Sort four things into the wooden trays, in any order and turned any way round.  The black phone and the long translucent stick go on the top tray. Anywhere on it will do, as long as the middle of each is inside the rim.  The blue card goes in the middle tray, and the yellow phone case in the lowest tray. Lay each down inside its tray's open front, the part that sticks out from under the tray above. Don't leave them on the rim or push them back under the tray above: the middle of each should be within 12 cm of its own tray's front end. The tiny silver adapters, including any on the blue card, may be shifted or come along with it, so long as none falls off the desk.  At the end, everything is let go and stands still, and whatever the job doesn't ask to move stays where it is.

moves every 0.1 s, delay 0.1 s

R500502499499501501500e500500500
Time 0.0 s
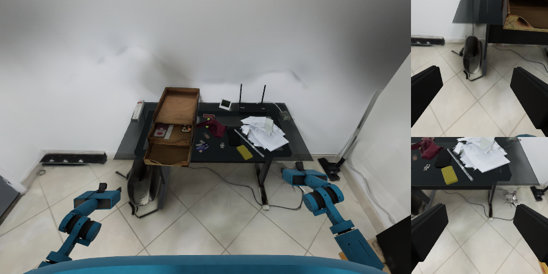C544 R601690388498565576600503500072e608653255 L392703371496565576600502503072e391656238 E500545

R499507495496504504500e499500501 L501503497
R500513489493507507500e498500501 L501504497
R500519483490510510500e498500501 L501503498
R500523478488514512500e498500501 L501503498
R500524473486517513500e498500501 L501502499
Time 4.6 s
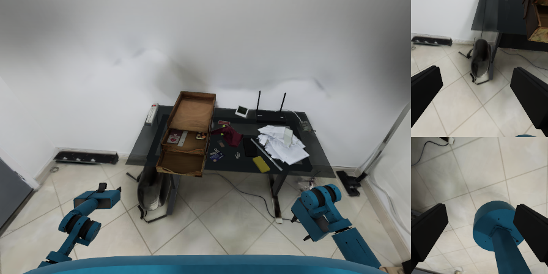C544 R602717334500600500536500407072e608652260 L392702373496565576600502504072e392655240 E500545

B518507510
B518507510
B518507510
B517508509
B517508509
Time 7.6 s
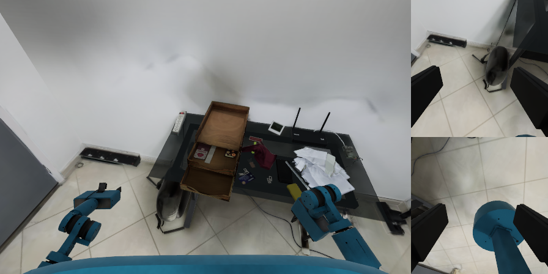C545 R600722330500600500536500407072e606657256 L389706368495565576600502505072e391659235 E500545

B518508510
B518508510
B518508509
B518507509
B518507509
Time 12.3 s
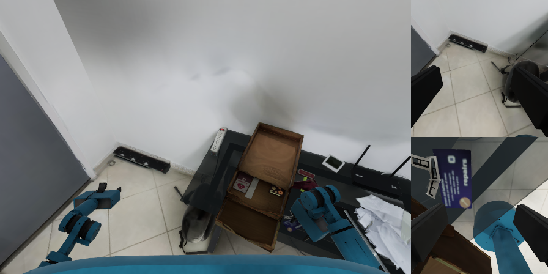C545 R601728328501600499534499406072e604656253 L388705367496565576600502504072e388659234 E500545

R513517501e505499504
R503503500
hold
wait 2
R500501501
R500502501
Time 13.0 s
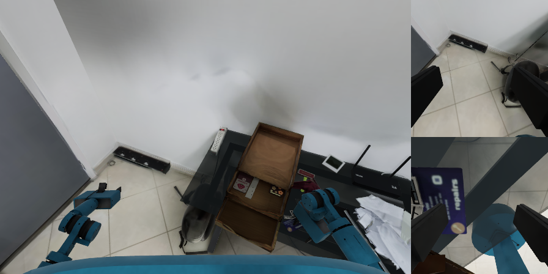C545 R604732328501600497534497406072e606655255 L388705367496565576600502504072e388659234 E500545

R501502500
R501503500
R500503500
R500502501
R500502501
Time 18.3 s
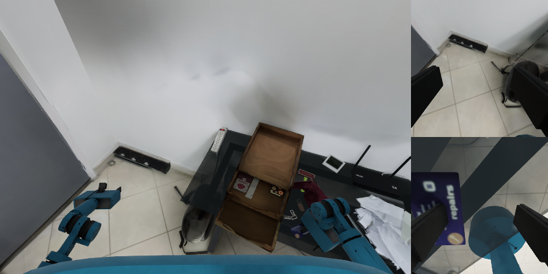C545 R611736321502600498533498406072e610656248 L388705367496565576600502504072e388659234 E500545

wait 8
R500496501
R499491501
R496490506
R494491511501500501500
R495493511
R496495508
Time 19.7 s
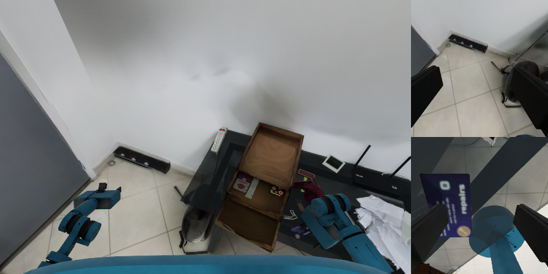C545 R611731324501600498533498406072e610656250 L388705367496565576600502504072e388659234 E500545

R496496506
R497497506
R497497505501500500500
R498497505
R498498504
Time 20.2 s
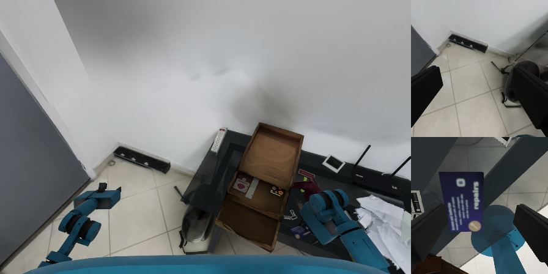C545 R609730327501600499534499406072e609655253 L388705367496565576600502504072e388659234 E500545

R498498504
R498498503
R498498503
R498498503
R499498503
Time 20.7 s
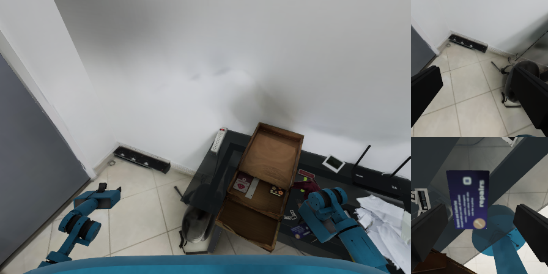C545 R608729328501600499534499406072e608655254 L388705367496565576600502504072e388659234 E500545

R499499503501500501500
R498499502
R499499502
R499499502
R499498502
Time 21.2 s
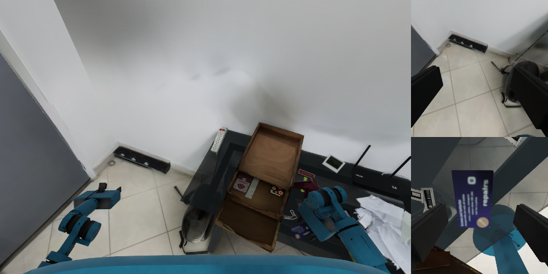C545 R608728329500600500534499406072e608655254 L388705367496565576600502504072e388659234 E500545

R499498502
R499499503
R498499503
R498498502
R499498502
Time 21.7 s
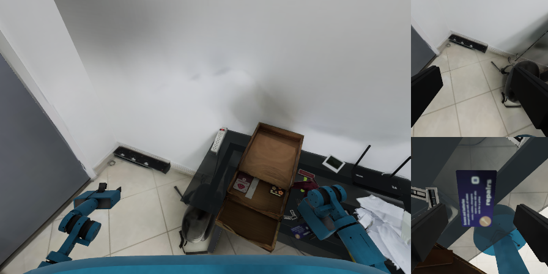C545 R607728330500600499534499406072e608655255 L388705367496565576600502504072e388659234 E500545

R499499502
hold
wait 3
R500506501e499500499
R500516502e499500500
R499518501e499500500
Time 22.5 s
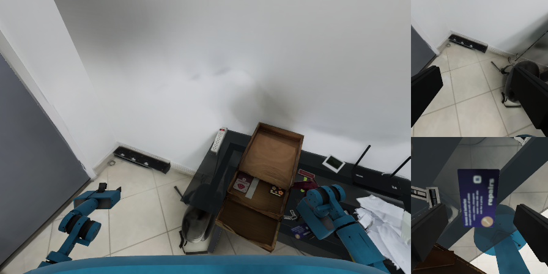C545 R607731331500600500533500406072e607655256 L388705367496565576600502504072e388659234 E500545

R500509499e499500499
hold
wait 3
R500501501
R500502501
R500502500501499500500
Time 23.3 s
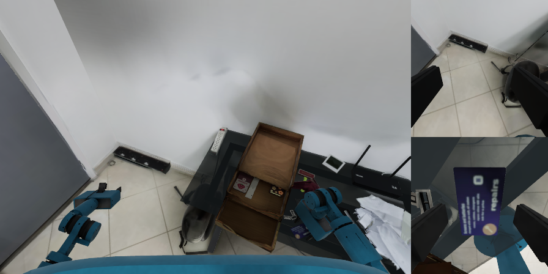C545 R607733331500600500533499406072e607655256 L388705367496565576600502504072e388659234 E500545

R500502500
R500503500
R500503501
R500503500
R500502500
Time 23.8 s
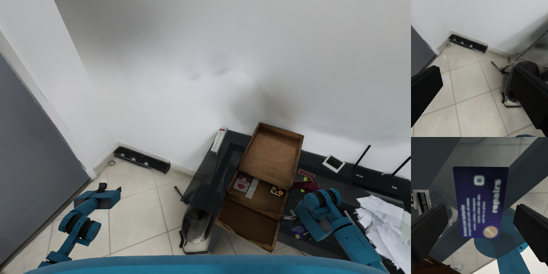C545 R606734331500600500534500406072e607655256 L388705367496565576600502504072e388659234 E500545

R500502501
R500503501
R500503501
R500502500
R500502500
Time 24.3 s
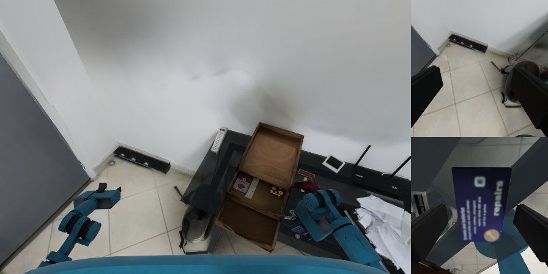C545 R607735331500600500534500406072e607655256 L388705367496565576600502504072e388659234 E500545

R500503501
R500502500
R500502500
R500502500
hold
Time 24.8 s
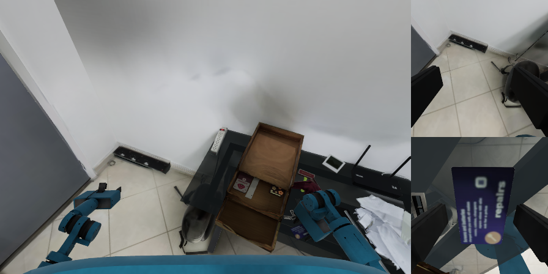C545 R607736332500600500534500406072e607655256 L388705367496565576600502504072e388659234 E500545

hold
R500499500
R500498500
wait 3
R500501500
hold
R500501500499500500495
R500501500499500500495
R500500500500500500495
R500500499500500500495
R500500500500500500495
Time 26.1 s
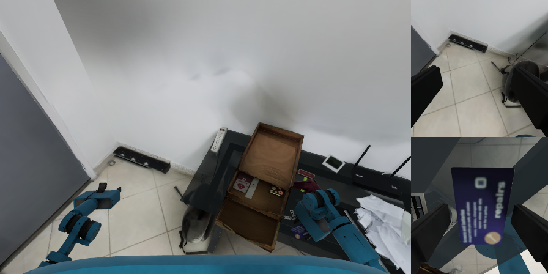C545 R607736332500600500534500406065e607654257 L388705367496565576600502504072e388659234 E500545

R500501500500500500495
R500500500500500500495
R500500500500500500495
R500500500500500500495
R500500500500500500495
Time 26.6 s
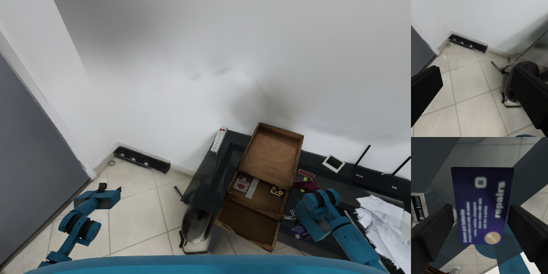C545 R607736332500600500534500406058e607654257 L388705367496565576600502504072e388659234 E500545

R500500500500500500495
R500500500500500500495
R500500500500500500495
R500500500500500500495
R500500500500500500495
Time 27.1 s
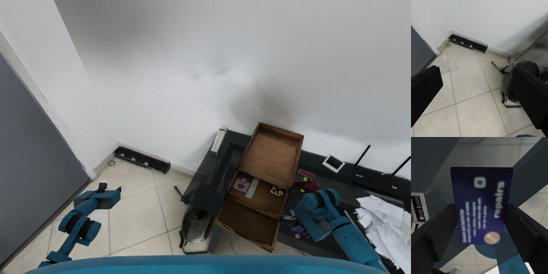C545 R607736332500600500534500406051e607654257 L388705367496565576600502504072e388659234 E500545

R500500500500500500495
R500500500500500500495
R500500500500500500508
hold
hold
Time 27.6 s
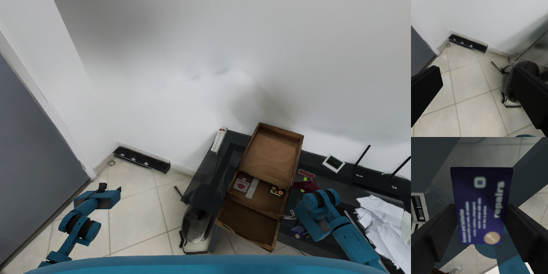C545 R607736332500600500534500406051e607654257 L388705367496565576600502504072e388659234 E500545

hold
R499496503
R498491507
R499479505
R500469502
R499462502
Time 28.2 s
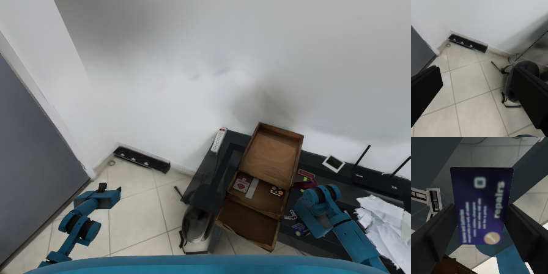C545 R606730333500600499535499406051e607654258 L388705367496565576600502504072e388659234 E500545

R498458502
R497467504501504500500
R495476506501507499500
R489472508500512500500
R484465512501517500500
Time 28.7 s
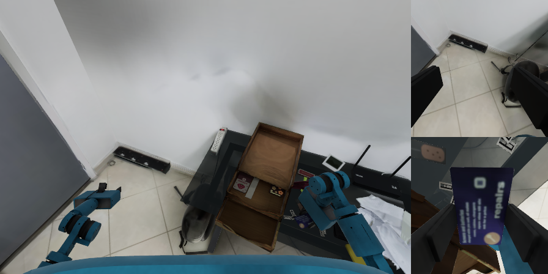C545 R603710335501600499523499403051e605653262 L388705367496565576600502504072e388659234 E500545

R486470511501514500500
R489478508501510501500
R495489504500505500500
R498498502
hold
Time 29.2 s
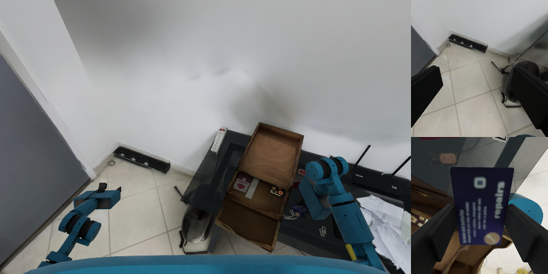C545 R599700338501600500507500400051e599651269 L388705367496565576600502504072e388659234 E500545

hold
hold
R498500502500501500500e500500501
R491500507500503501500e499498505
R483501513501506501500e498496510
R476502518501510501500e498493514
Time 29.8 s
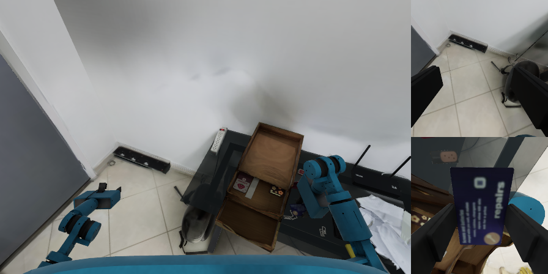C545 R596700340500600500503500400051e598650271 L388705367496565576600502504072e388659234 E500545

R472502521500512501500e497491519
R470501522500513500500e496489521
R470501521500514500500e495488522
R472502520499515500500e495487521
R475502518499515499500e496487521
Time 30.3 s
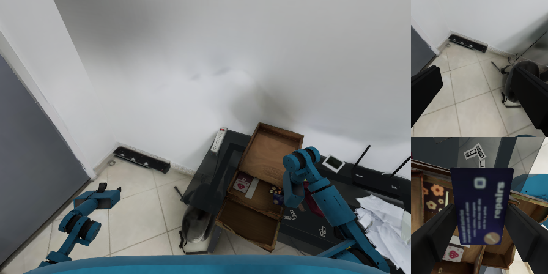C545 R579702352499600500473500404051e596645281 L388705367496565576600502504072e388659234 E500545

R479501515500514499500e496488517
R484501512500512499500e497490514
R489501509500510499500e497492511
R494501505500506500500e498495506
R498500502e499498502
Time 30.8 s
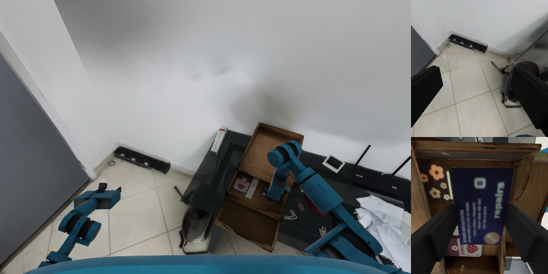C545 R571702358500600500454500411051e594640288 L388705367496565576600502504072e388659234 E500545

hold
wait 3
R499511500e498501499
R499536500e497503496
R501552498e496504494
R502542496e496503495
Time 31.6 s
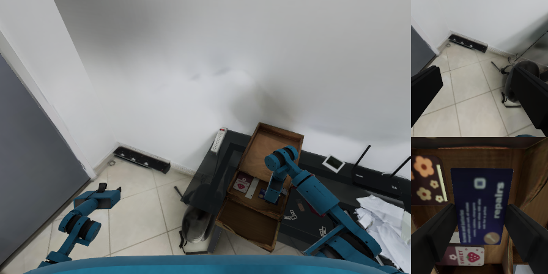C545 R570715359499600501453500412051e594641287 L388705367496565576600502504072e388659234 E500545

R501517497e497501499
R501503499
hold
hold
hold
R500500500500500500516
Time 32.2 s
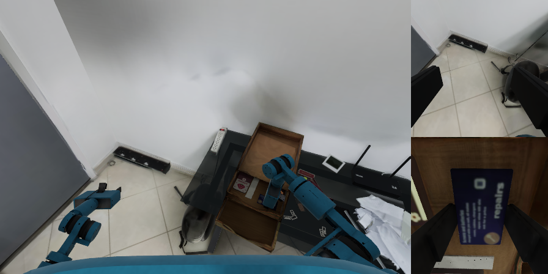C545 R570720358500600500453500412051e593641286 L388705367496565576600502504072e388659234 E500545

R500500501500500500516
R500500500500500500507
hold
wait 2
R500492500
R500485500
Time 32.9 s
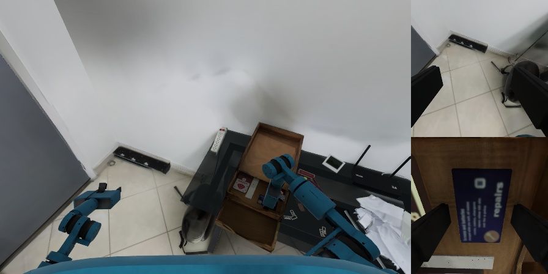C545 R570719358500600500453500411067e593641286 L388705367496565576600502504072e388659234 E500545

R500478501
R501471500
R503478499
R504486498500502500500
R518481489500507500500
